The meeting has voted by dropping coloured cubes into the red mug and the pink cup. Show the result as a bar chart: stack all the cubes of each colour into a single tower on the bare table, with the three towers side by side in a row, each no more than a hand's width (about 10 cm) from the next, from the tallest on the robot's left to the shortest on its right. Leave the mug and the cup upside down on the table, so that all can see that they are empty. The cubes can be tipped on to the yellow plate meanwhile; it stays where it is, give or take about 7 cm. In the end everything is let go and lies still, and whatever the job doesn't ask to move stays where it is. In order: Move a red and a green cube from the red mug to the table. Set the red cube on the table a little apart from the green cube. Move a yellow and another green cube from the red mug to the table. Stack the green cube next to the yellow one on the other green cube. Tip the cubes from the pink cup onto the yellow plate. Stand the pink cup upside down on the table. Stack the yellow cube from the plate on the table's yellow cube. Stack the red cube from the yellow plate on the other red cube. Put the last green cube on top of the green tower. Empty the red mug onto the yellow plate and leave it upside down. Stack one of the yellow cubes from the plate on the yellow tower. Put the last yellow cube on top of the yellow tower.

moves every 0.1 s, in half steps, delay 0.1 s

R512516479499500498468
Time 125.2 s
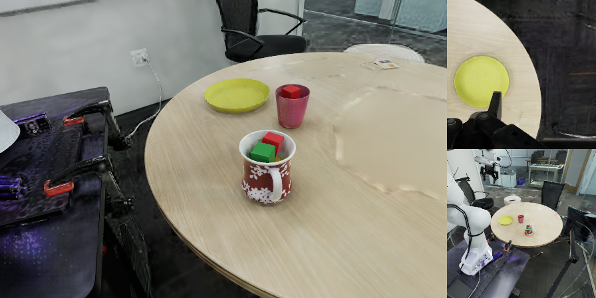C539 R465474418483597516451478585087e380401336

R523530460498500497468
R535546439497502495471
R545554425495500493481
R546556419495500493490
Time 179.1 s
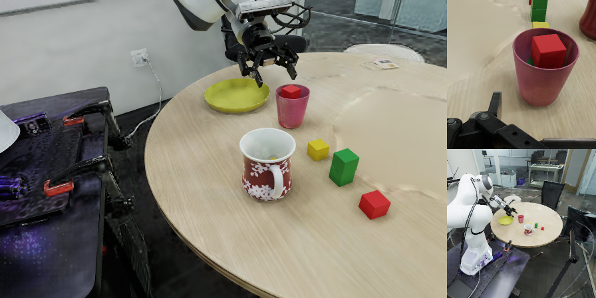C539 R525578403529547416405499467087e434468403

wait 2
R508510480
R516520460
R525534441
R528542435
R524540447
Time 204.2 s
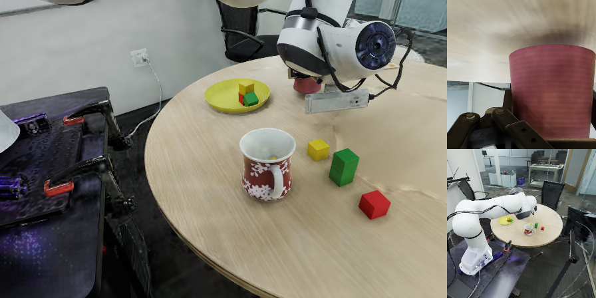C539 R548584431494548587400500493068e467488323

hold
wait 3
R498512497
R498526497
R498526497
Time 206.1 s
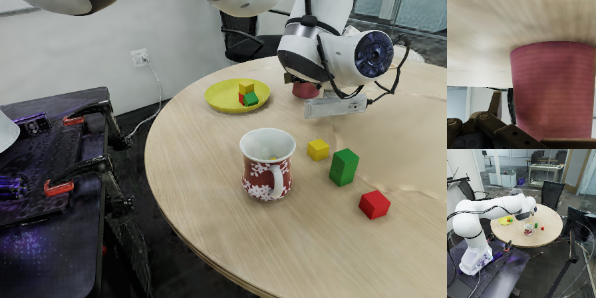C539 R548588431493548587400500492087e467491325

hold
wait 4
R500492478
R501486460
R504476432
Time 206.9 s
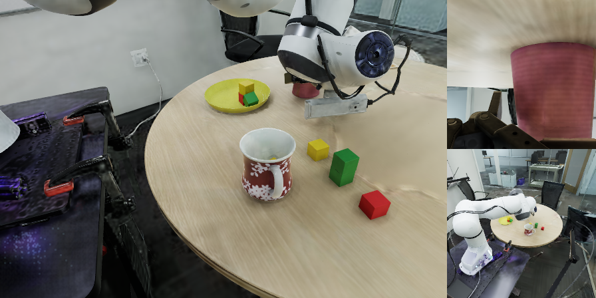C539 R548588431493548587400500492087e467490324

R502468411
R496470425e492454454
R485456447488500501500e494420467
R476440473480502499500
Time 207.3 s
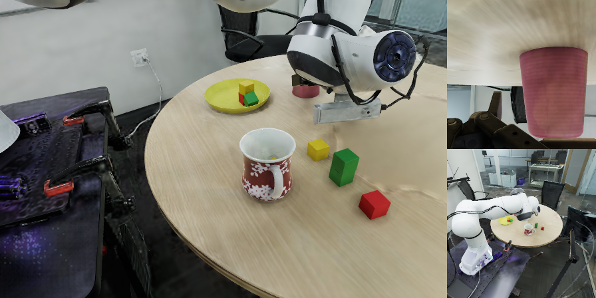C539 R551585420494549587400499493087e466486320

R463416492466504500500
R455400492452510502500
R436402489442512501467
R420408483437512500467
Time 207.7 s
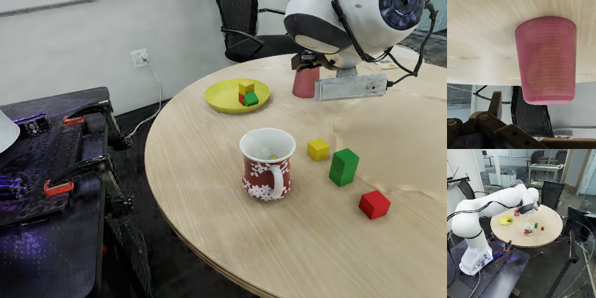C539 R549574420494559580400498494086e465471320

R402426478437514500469
R394442474438514499479
R409464468452512497488
R408474469453512496500
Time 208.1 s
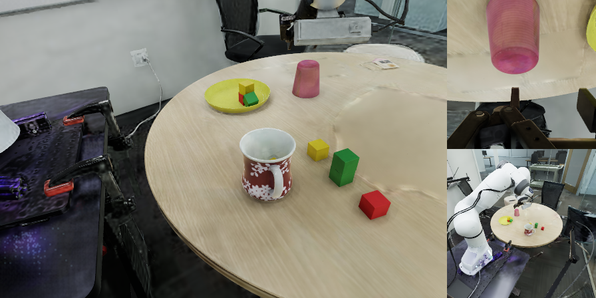C539 R537560423496580559400495500054e457444332

R405480471454512498500
R416488473459512497500
R409486481458510495500
R404486484458510495500
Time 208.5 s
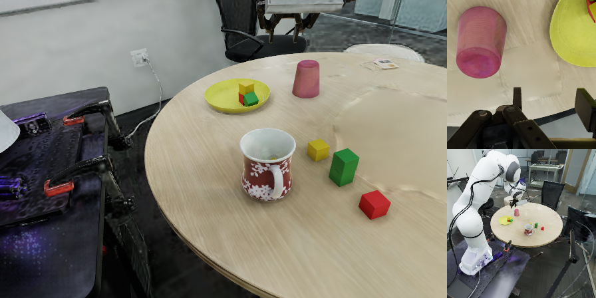C539 R526557423497591542400494505054e448430344

R411490484462510495500
R408492486462510495500
R411496484463508496500
R416500481466508497500
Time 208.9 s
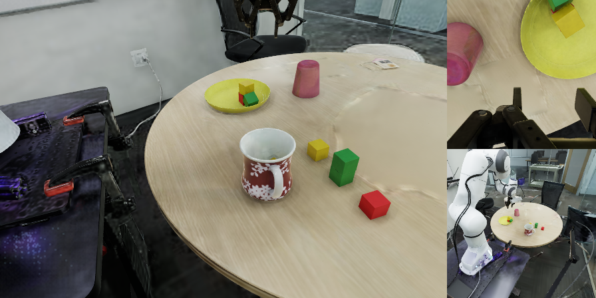C539 R516555424499597526400497509054e440423353

R429502479473506499500
R438504477477504502500
R447506476480504502500
R452508477482504503500
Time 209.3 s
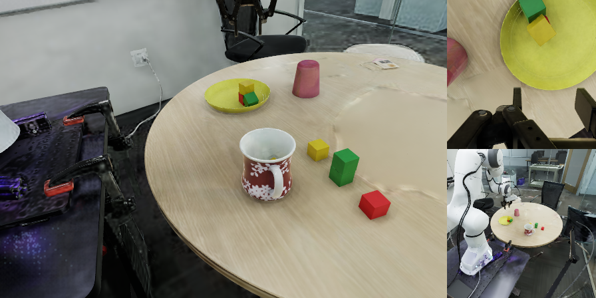C539 R507554425501599513401499512054e433419358

R455510480484502501500
R459510483487502502500
R459510483487502502500
R461510483488500501500
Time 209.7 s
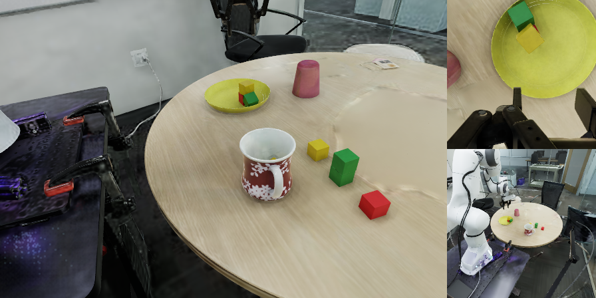C539 R503554424500600506401499515054e431418360

R461510483488500501500
R466510482491500501500
R470512482492500503500
R476512483
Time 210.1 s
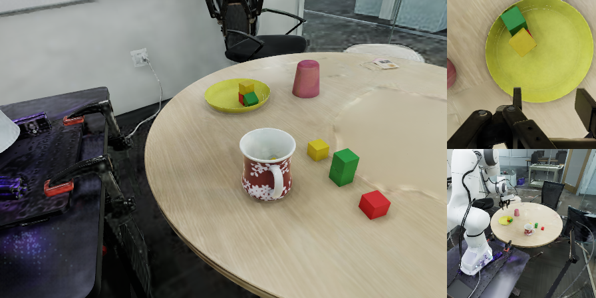C539 R501554425500600502401500515054e429417361

R480512482
R481510484
R481510484
R484510487
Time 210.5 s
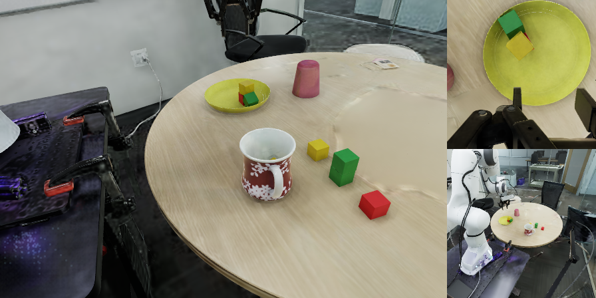C539 R500554424500600500401500516054e429417361

R489506491
R494502495
hold
hold
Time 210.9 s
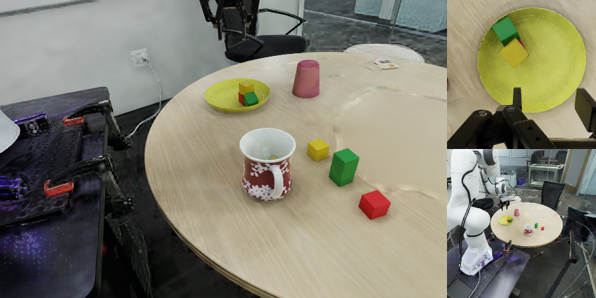C539 R498555422499600499401499515054e429417361

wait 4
R501502504
R501502504
R501502504
R501502504
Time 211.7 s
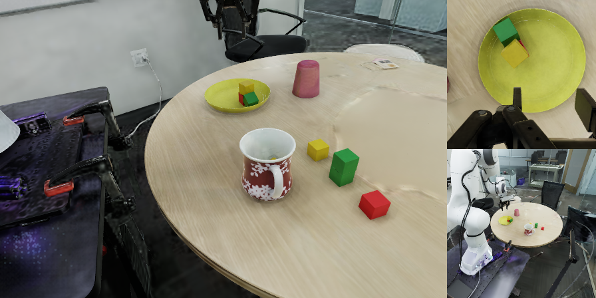C539 R498555422499600499401499515054e429416361

hold
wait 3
R503504500502490499500
R504508499502482499500
R510518498500466500500
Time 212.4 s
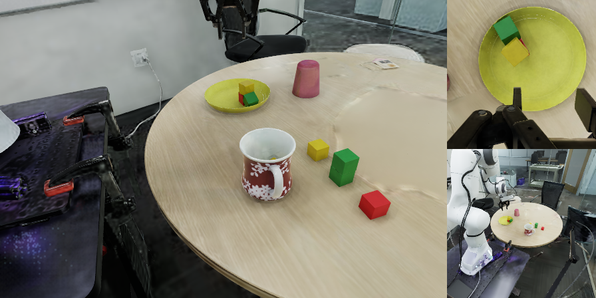C539 R498555422500600500401500513054e429417361

R518530495500456500500
R526546492500448500500
R532558490501446502500
R535568490501444502500
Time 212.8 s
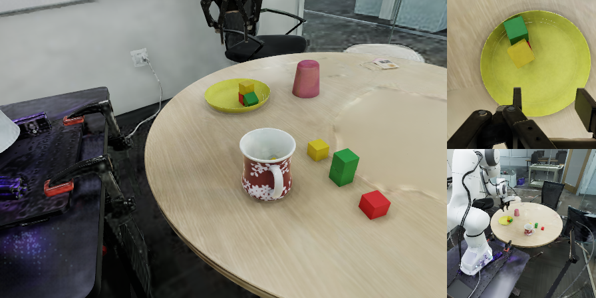C539 R499558421501600499400501494054e431418360

R536570492501448502500
R530556498501460502500
R528550502501464502500
R525542504501466502500
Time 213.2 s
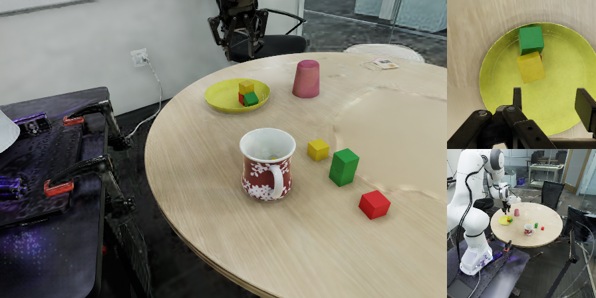C539 R503567418501600499404500472054e437423360

R523538506501468502500
R522534504501472502500
R519526503501478502500
R515522504501480502500
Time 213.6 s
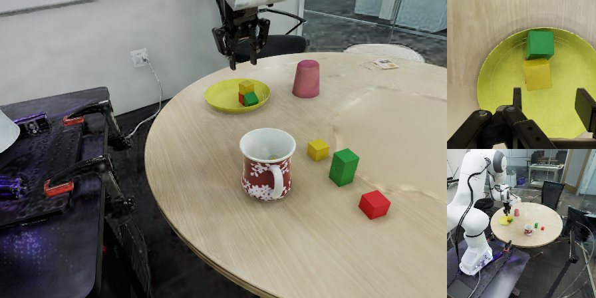C539 R504572417500600499409500459054e441426360

R512522504501480502500
R511522502501478502500
R510524500500476500500
R509526499500476500500
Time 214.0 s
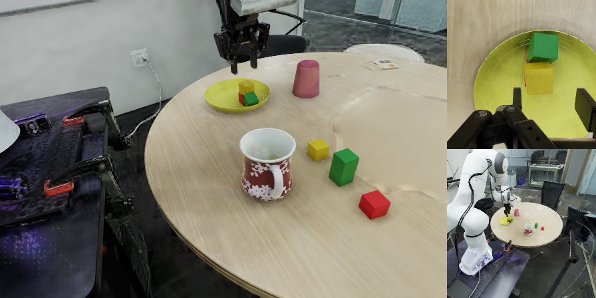C539 R504574417500600499412500452054e443427360

R508520501500482500500
R509514503501488502500
R511510505501492502500
R512506504501494502500
